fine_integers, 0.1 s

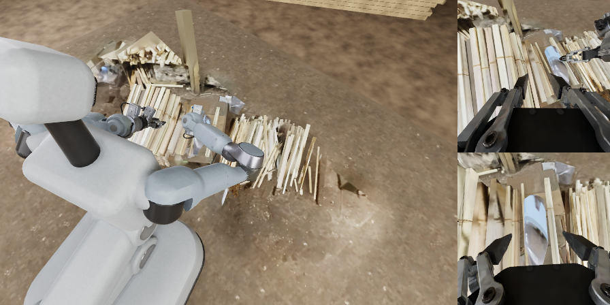R 554 42 234, 50 23 -83, 25 -96 -11, 101. L 422 190 357, 71 -1 -71, -3 -100 -2, 43. Camera -112 -439 1290, 46 21 -86, 41 -91 0
55376,4247,23371,-28265,-3171,-8166,10051,42171,19038,35742,-28936,596,-12033,4293

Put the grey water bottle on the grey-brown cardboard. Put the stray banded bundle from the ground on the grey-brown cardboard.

54829,4476,24611,-28021,-3290,-8387,10096,42183,19056,35735,-28933,608,-12041,4306
